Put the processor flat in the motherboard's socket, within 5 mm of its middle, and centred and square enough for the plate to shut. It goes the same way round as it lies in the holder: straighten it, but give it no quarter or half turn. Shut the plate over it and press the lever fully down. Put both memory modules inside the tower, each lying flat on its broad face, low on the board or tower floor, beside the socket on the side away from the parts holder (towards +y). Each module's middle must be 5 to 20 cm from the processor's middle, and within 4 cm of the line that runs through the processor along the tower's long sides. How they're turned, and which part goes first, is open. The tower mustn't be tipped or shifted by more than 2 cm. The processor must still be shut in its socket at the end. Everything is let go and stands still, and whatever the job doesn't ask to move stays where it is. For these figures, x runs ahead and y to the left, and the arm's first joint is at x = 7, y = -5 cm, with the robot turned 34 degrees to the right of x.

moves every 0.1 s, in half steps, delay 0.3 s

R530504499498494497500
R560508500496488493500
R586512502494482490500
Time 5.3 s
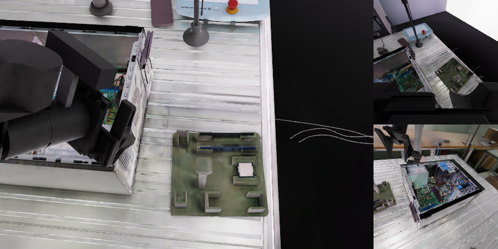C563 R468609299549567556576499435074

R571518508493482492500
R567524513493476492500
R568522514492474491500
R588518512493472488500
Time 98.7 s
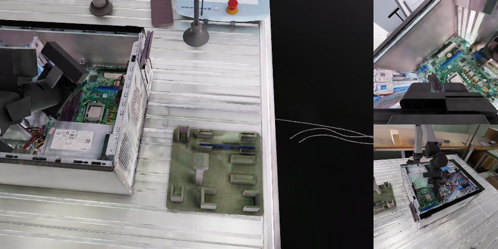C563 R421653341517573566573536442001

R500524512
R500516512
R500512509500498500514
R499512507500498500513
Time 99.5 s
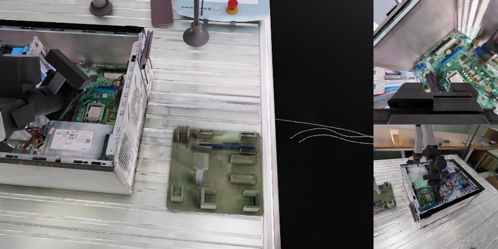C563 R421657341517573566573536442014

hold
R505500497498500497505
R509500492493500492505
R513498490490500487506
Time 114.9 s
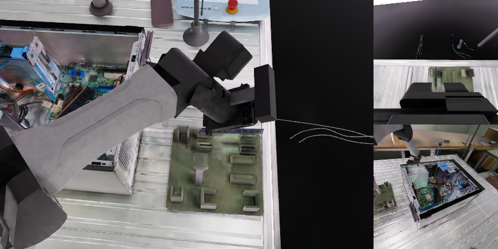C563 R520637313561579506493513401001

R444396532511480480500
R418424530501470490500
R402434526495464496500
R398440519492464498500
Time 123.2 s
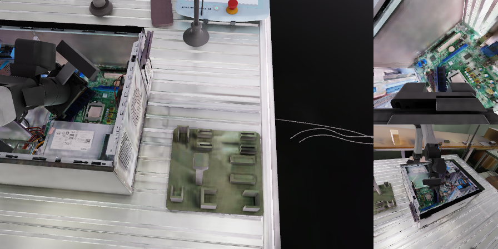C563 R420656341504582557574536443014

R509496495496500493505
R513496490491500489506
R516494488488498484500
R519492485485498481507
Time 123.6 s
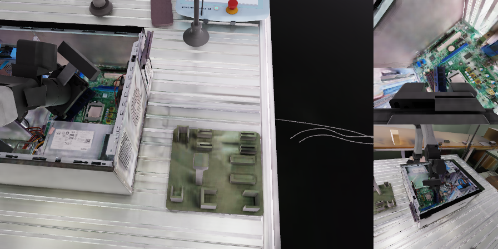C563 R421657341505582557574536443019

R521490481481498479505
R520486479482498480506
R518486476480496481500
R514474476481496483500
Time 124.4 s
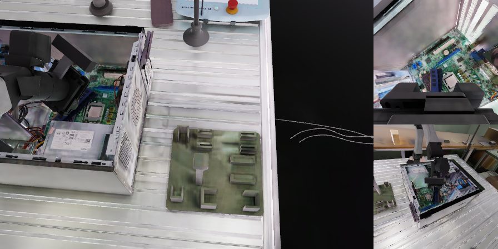C563 R424653340516585551577522440028

R500464472481498490500
R504504459478498494500
R506518458477500497500
R506510467483498498500
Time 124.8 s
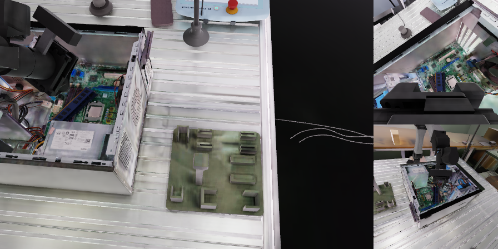C563 R423639344520583552579518441028

R505506472486498496500
R504504479489498497500
R504500486495498498500
R503496494
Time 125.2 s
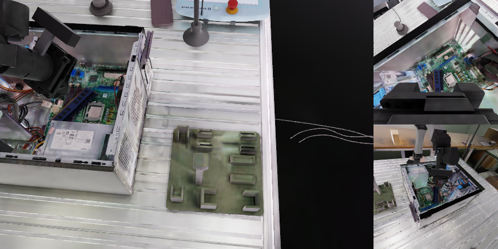C563 R423641340521586546579513440028

R503494501
R502494503
R500494504
R498492505
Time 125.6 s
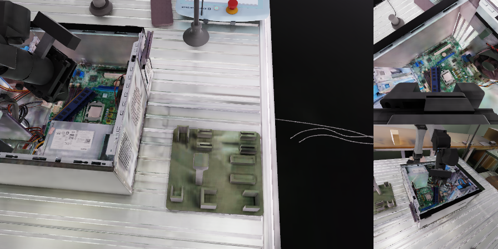C563 R424642338521588543580510440028

R498492505
R498494505
R498494505
R498494505
R498494505
R506470503501486497512
R516446500499470494512
R521426497498456492517
R528424489492450491509
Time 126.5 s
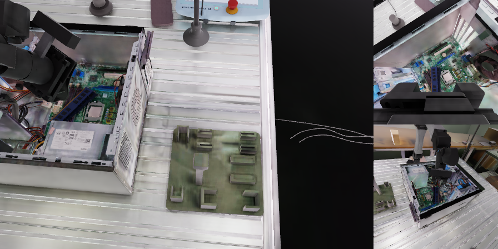C563 R424641338521587544580510441034

R528430477488446491518
R525438472483444491509
R522448469479442491518
R519458469476442490509
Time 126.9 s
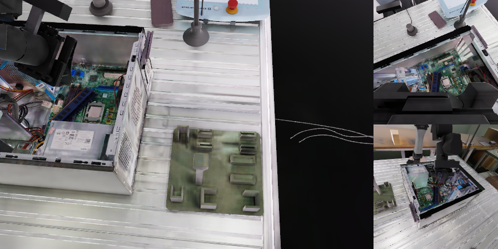C563 R429623342516583553592507463060

R512488468476458495507
R502512467478472498500
R497530470479484503500
R496532477481492504500
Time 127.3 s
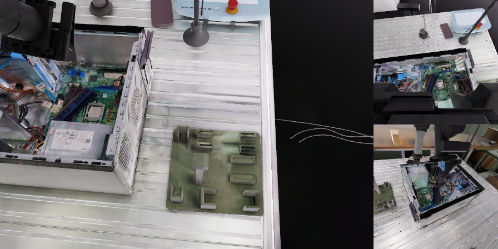C563 R432611341509583555599500485074

R498528485486496503500
R501522490490498503500
R501516493493500504500
R502512495
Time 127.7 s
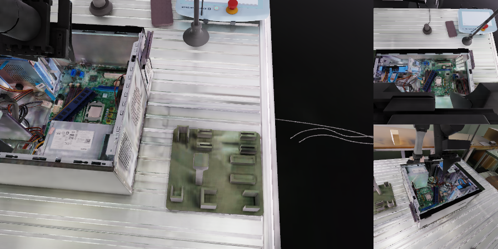C563 R432613339506586550599499489074

R502510496
R502506499
R500506500
R500506500
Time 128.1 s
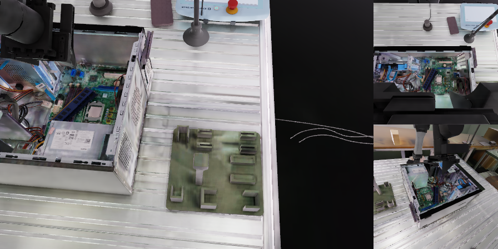C563 R432614338505587548599500490074

R499504498
hold
hold
hold
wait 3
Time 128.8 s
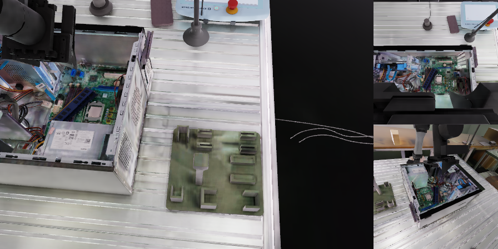C563 R432615338505588548599500490074

hold
hold
hold
hold
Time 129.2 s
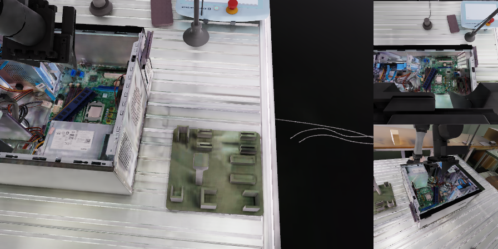C563 R432615338504588547599500490074

hold
hold
hold
hold
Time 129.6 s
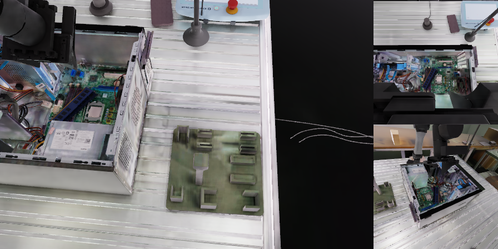C563 R432615338504588547599500490074

hold
hold
hold
hold
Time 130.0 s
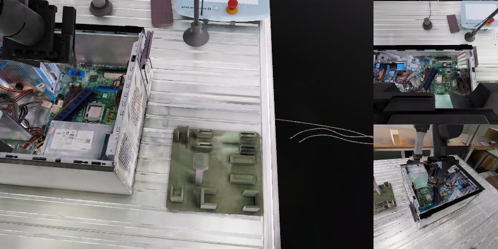C563 R432615338504588547599500490074

done
